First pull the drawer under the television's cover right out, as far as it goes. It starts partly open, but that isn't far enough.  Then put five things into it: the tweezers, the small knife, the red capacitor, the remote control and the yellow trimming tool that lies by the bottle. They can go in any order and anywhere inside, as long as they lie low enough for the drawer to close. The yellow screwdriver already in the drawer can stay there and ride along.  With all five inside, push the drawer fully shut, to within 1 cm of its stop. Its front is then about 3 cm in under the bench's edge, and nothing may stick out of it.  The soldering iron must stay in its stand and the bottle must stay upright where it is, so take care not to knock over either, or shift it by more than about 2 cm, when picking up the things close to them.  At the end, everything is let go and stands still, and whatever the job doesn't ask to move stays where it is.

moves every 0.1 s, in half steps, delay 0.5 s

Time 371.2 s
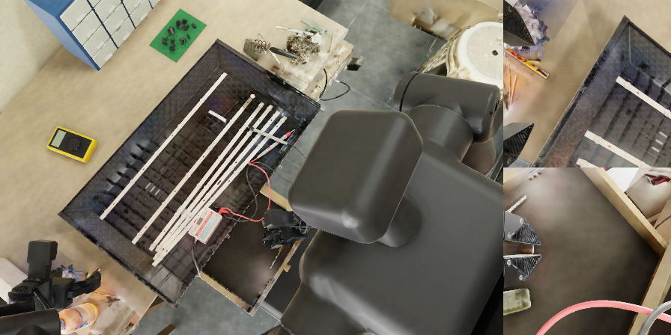C576 R510806267448581473483521596012e612702298 L389757244502597526600500492090e443642188

R498500501500500500507
hold
hold
hold
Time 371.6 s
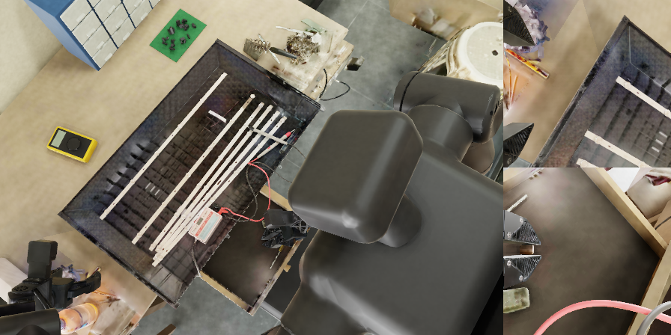C576 R510806267448581473483521596017e612703299 L389757244502597526600500492090e443642188

hold
R516482507
R530462515
R560446536500506500500
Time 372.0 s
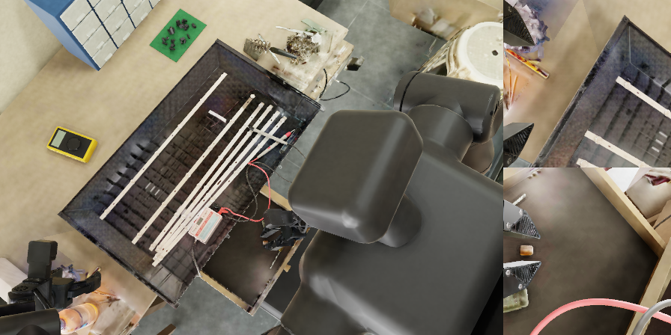C576 R510806267448581473483521596028e612702299 L389757244502597526600500492090e443642188

R581440553500510500500
R601456575499514498500e594428537
R603468587497518500500e586422536
R605478603499522498500
R601476604497526497500
R593472610499526496500
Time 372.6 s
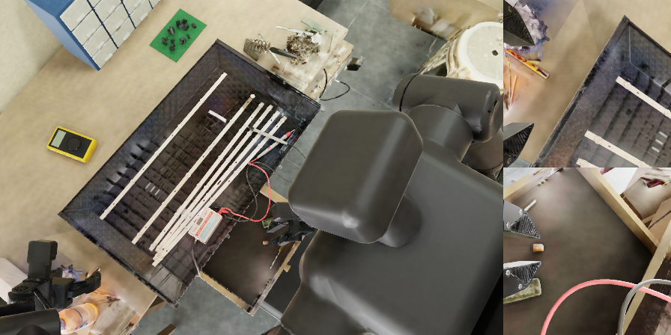C576 R517797272447580474485521597028e621697302 L389757244502597526600500492090e443642188

R584468615499528498500
R569462619499530498500
R562460622499530498500
R541452628499530498500
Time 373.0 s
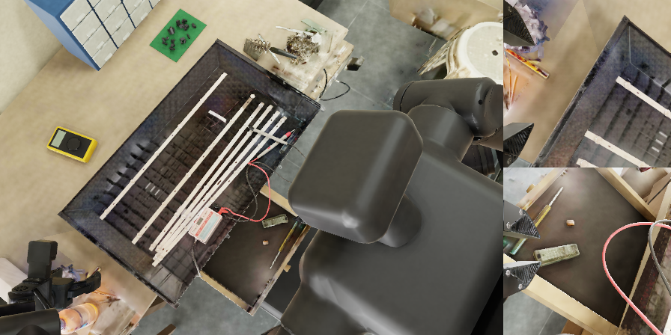C576 R535790289443579479498524597028e637682308 L389757244502597526600500492090e443642188

R531450631499532498500
R512446634500534500500e507480479
R504446633499534498500e501496479
R491444636500536500500
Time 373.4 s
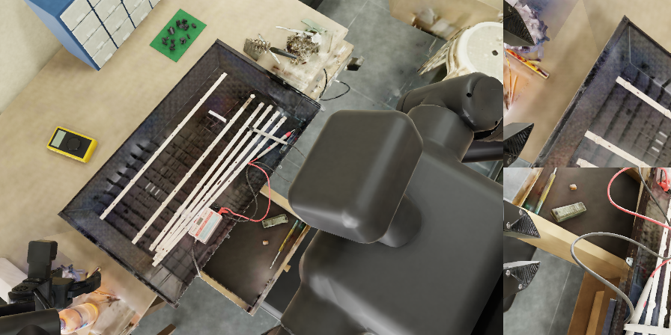C576 R549783311440579489518527595028e646668310 L389757244502597526600500492090e443642188

R482444640501536502500
R473450639501534502500
R467452644501534502500
R459458643501534502500
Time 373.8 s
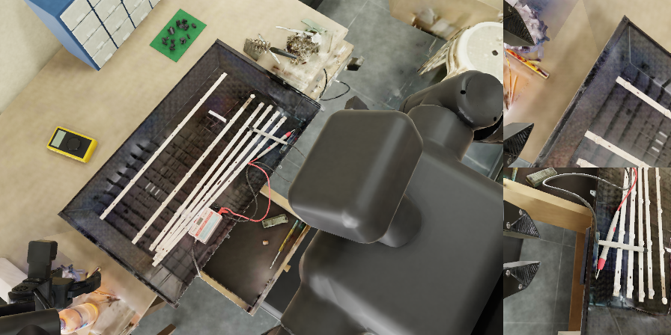C576 R554774336440580500540529587028e648663309 L389757244502597526600500492090e443642188

R456464646501532502500
R449474644501530502500 L496514495498504501500
R444482645503532503500e424582566 L494530492498508504500
R438494640501530504500e413578567 L496538488494520512500
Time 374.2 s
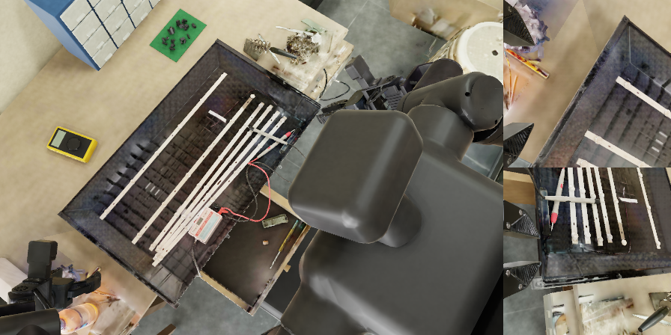C576 R551765361442581513560532573028e645668310 L389757244502597526600500492090e443642188

R434502635498528504500 L497540487489530519500
R432514629498526501500 L498536491488536520478
R431520628500524503500 L499534496489540522478
R428530622498522504500 L499534493486542521460
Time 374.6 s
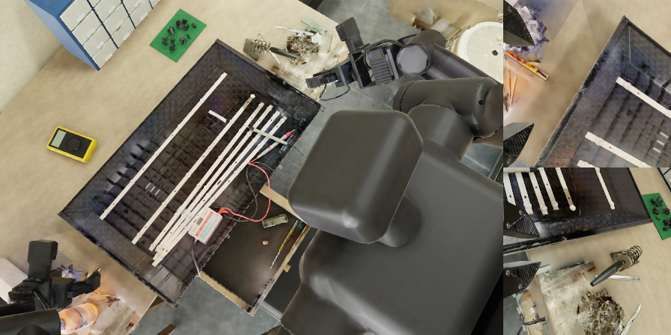C576 R543760388447581524576532557028e636682321 L388758244501597526600501490090e443643188

R430534620498520501500 L501538492484542518467
R433542605498514501500 L497544497487536513467
R435548591500510503500 L495550497490528510479
R454546558 L495548497494514505489
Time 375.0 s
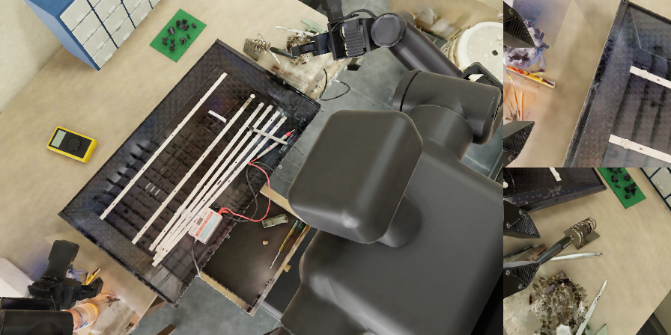C576 R532763414453582533585533540028e618694335 L386765242492598520594514468081e442645190

R464536532 L500544500
R482522512 L498526501
R490508500 L502512499
L500502500
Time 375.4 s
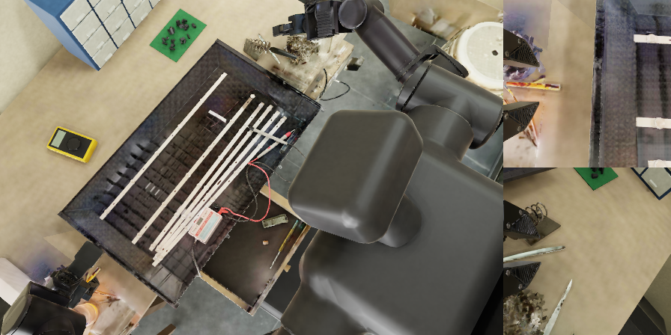C576 R520772436457582538589534529028e599696349 L385773241485598514579521443039e441647194

hold
hold
R490512503505494491489
R481524508508488481489
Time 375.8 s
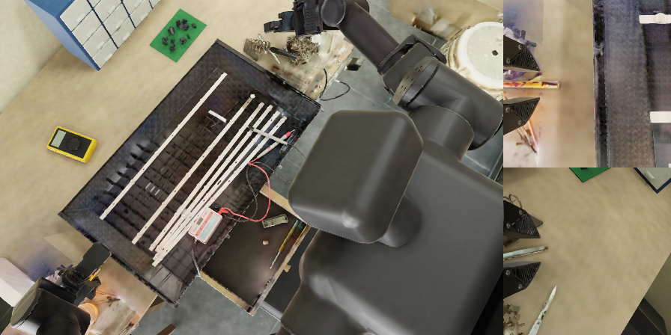C576 R515778442457582538590534528028e589695355 L384780241484598513577520439032e441652199

R471528508508486481491 L497520505497500497494
R470528514507486484500 L492540509494500492494
R476532514504490486500 L493556508494502492495
R476532514504492489500 L497562505493502495500
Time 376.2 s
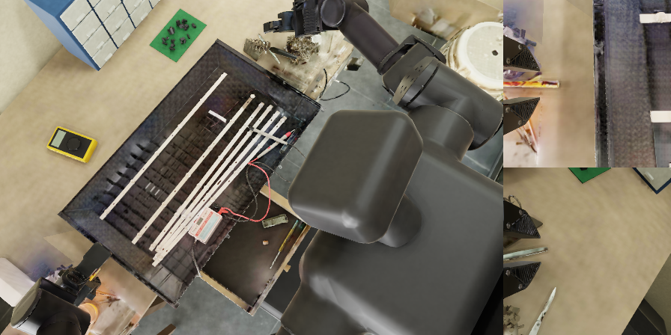C576 R515779442458582539590533529027e588695355 L384780241484598513577520439032e441652200

R480526513502496496500 L502552499495500497500
R483520511 L504540502
R492514509 L503524497
R492508506 L503518497
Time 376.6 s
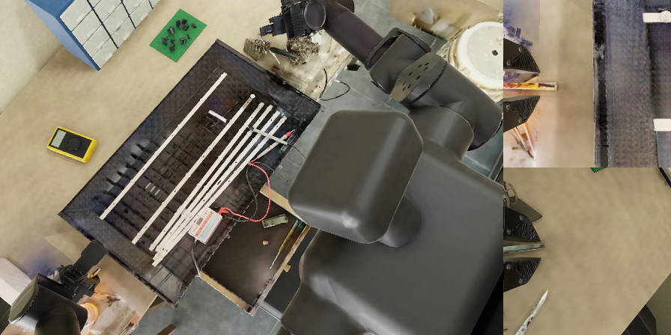C576 R511785444465585540590519538018e580693359 L383784242487599511577517439028e441657205

R494506502 L502510499
R494504502 L502508499
R496502501 L502506499
R496502501 L503506500
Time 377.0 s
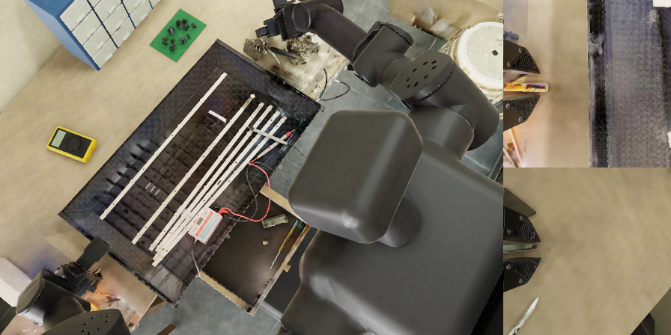C576 R508791446467586540590516541018e570690361 L382792243489599509578515439026e444667213

R497502500500500500482 L503504500500500500473
R499502498500500500482 L501502502500500500473
R499502498500500500489 L500500500500500500482
R499502498500500500494 L499500498500500500490
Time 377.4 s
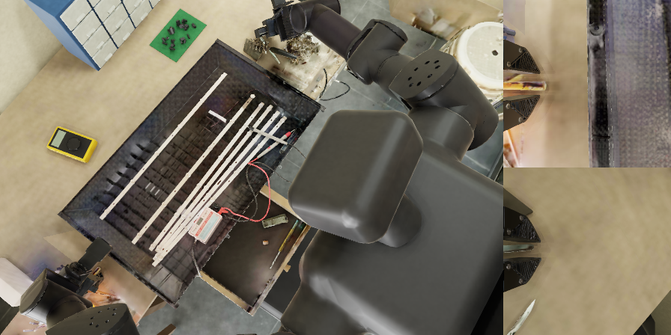C576 R508792447467586540590516541018e567689362 L382794243489599509578514439026e445670214

R499502498500500500494 L502500499500500500490
R499502498500500500494 L502500499499500498490
R506486495 L502482499
R514472492 L502464496
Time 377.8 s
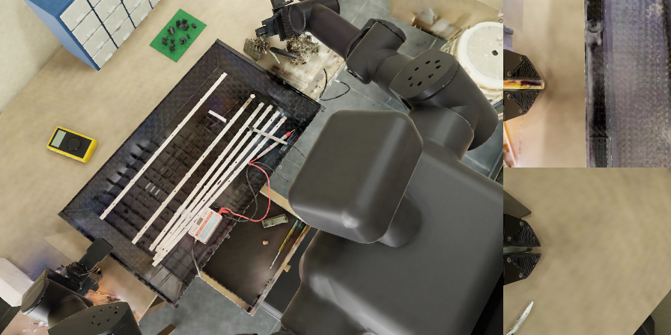C576 R507792447467585540590516541008e566688362 L382795243489599509578514439011e446671215

R547462501 L501440494
R573464505 L500426490
R584466509 L498434494
R579470506 L496450495
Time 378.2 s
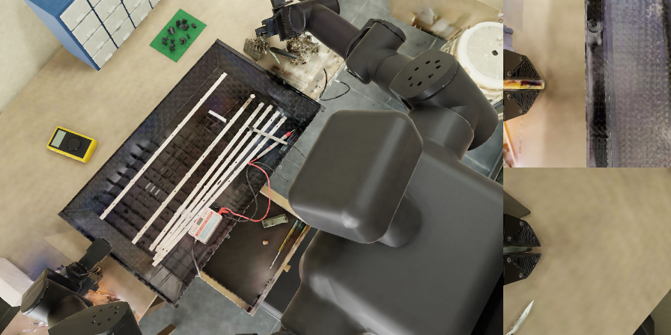C576 R507791447467585540590516541008e568689362 L383794243489599509578514438011e445669214

R561476505 L497474497
R547484504 L497490497
R524492501 L499498496
R513498500 L501500494
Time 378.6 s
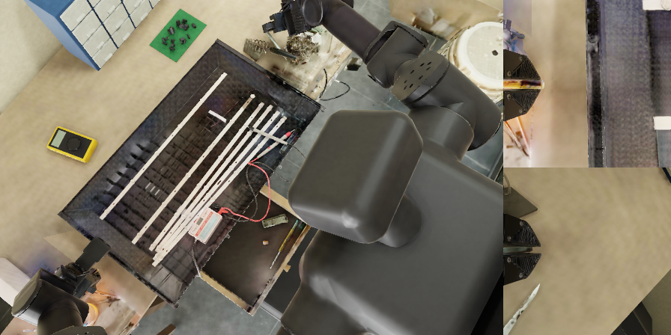C576 R515784447466585540590517541008e580691361 L384785242490599508578513438011e441658207

R506500501 L499500493
R504500502 L499500493
R504500502 L499500493
R504500502 L499500493
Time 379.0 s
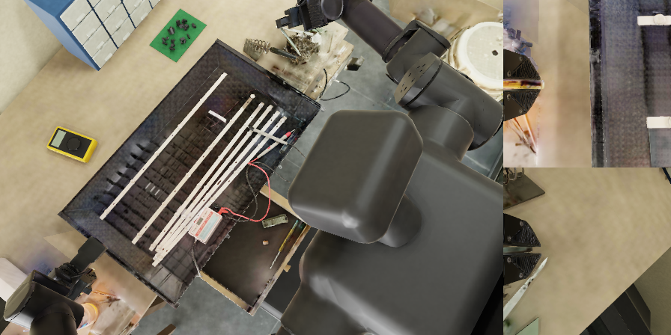C576 R524779447466585540590516541008e590690360 L384780242489599509578514438011e440653204

L501500494
L501500494
hold
hold
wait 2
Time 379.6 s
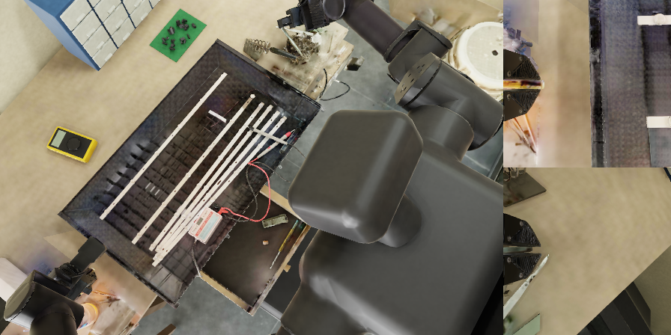C576 R525779447467585540590516541008e591690360 L384780242489599509578514438011e440653204

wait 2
R508484481500498500494
R517468463500496500494
R533450432502488499494
R543440409502480499494
R550446390504474499494
R553454381504472499494
R552472366503468497494
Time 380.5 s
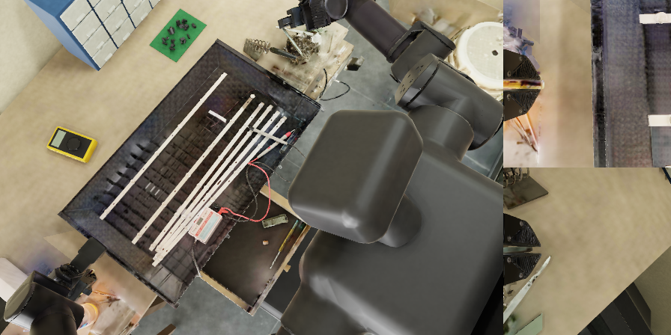C576 R526777445466585539590517541008e595690358 L384780241489599509578514438011e440653204

R549478363503464497494
R547494360503462497494
R545502358503462500494e579448426
R544512354502462499494e569444427
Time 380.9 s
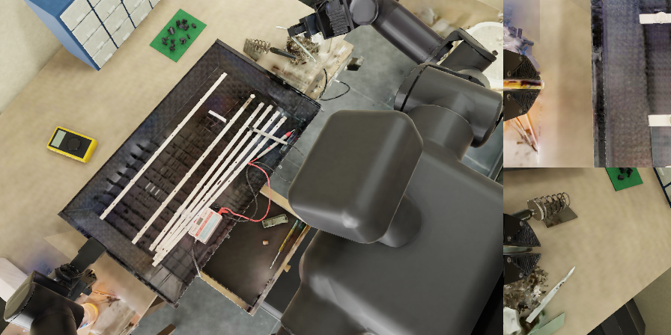C576 R532765427459584536582517554008e614688350 L384780241489599509578514438011e440653204

R543514353502460499494
R540516352502458499494
R544522350500456500494
R542526348500456500494
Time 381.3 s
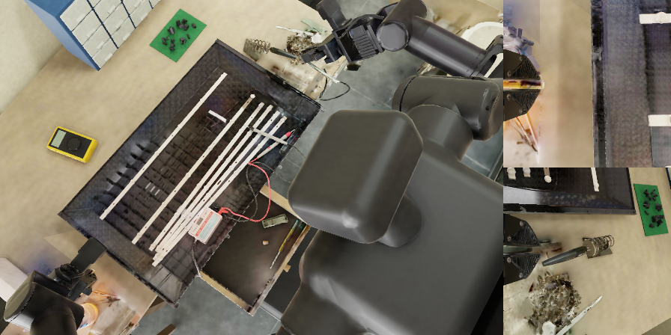C576 R540760402451583527565514574008e633678337 L384780241489599509578514438011e440653204

R542526348500456500494
R535526346500454500494
R532526348500454500494
R525528349500454500494e505478503
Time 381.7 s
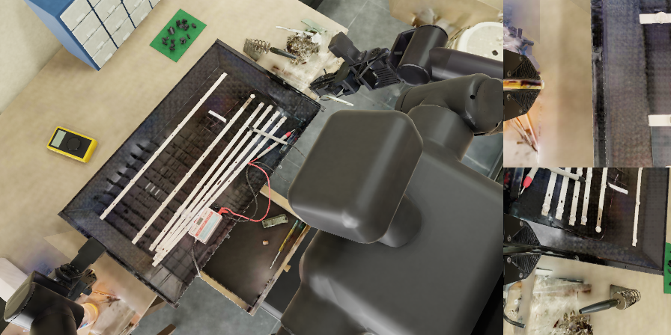C576 R546761375444581515540511591008e644666326 L384780241489599509578514438011e440653204

R521530350500454500494e499492508
R506530351500456500494
R496530354500456500494
R474530362501456502494
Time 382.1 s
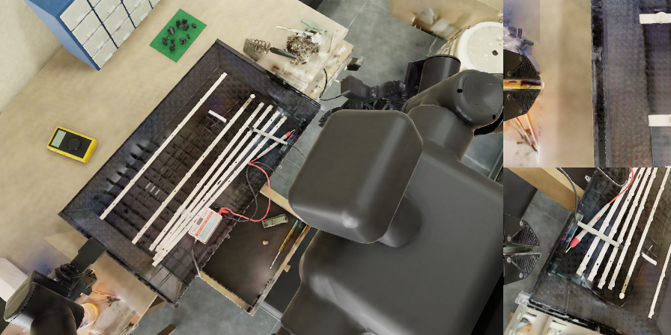C576 R553765347441581499508507599008e649655323 L384780241489599509578514438011e440653204

R458532364503458503494
R436532372502460506494
R426534375501460504494
R411536386501462504494
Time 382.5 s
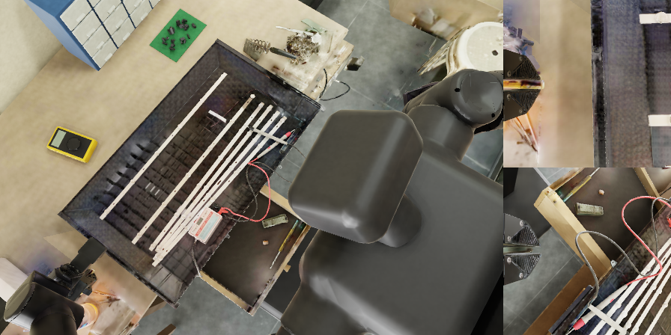C576 R556772318445581482475505597008e648655326 L384780241489599509578514438011e440653204

R401534390499464506494
R393534399501468507494
R390534401502470506494
R390534401501472504494
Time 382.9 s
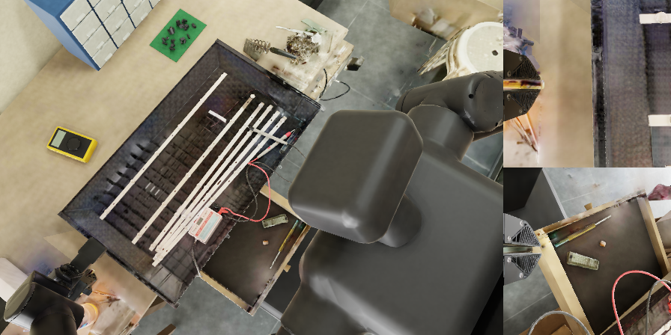C576 R549780293453582468447503585007e642669329 L384780241489599509578514438011e440653204

R391536400501474504494
R407546416501482504494
R422554429501488504494
R447550453501494502494
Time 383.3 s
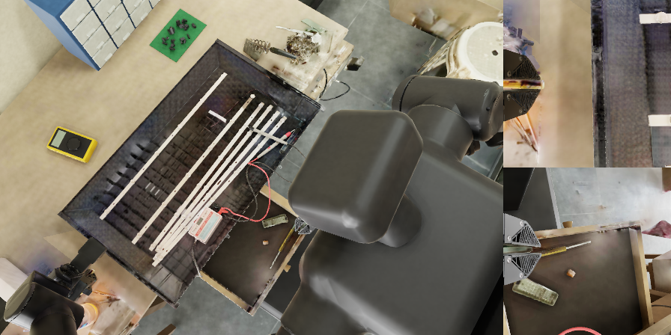C576 R533788272461582458428501569007e627690322 L384780241489599509578514438011e440653204

R461536470
R479518486
R491504492
R495496494
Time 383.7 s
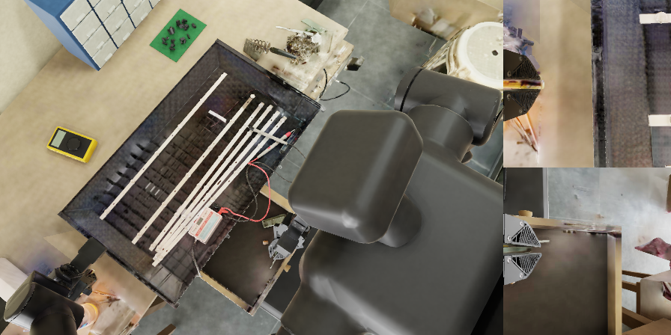C576 R515798254467582454418499557007e608705314 L384780241489599509578514438011e440653204

R495496494
R495496494
R495494494
R495494494
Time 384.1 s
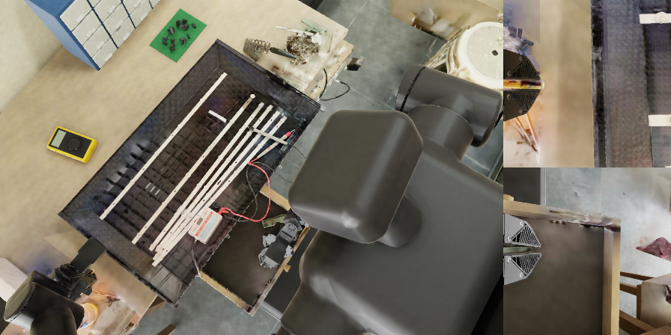C576 R510804250468583454417499556007e599709310 L384780241489599509578514438011e440653204

R495494494
R495496494
R495496494
R496496495
R496498495
R497498497
R496496495
R496496495
R497496497
R497498497
R497498497
R499498496
R497498497
R497498497
R497498497498500501518
R497498497498500501518
R499498498500500500515
R499500498500500500507
hold
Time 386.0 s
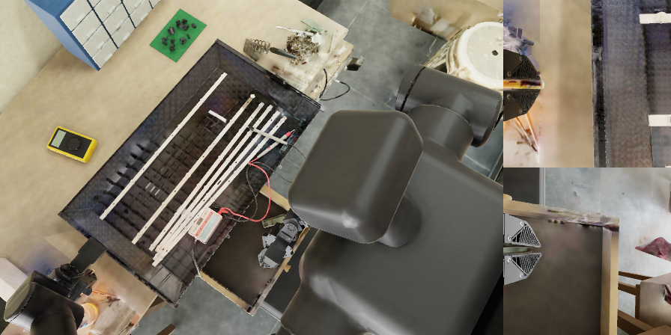C576 R509804250467582454417498556007e599709310 L384780241489599509578514438011e440653204

hold
R496498498
R496498498
R506478511
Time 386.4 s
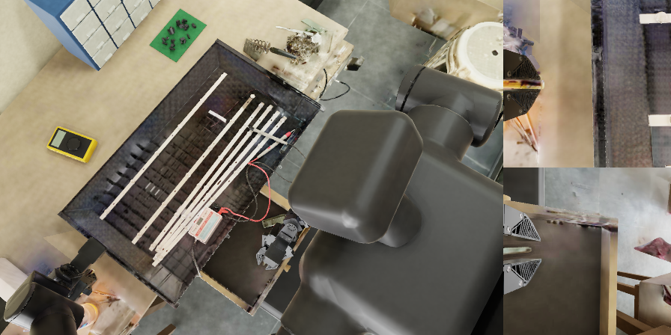C576 R509804249467582453417499556022e599709310 L384780241489599509578514438011e440653204

R516456523
R546444551501506502500
R568438569501510502500
R595452583502514499500
R603462587502518499500
R611468590503520497500 L514482504
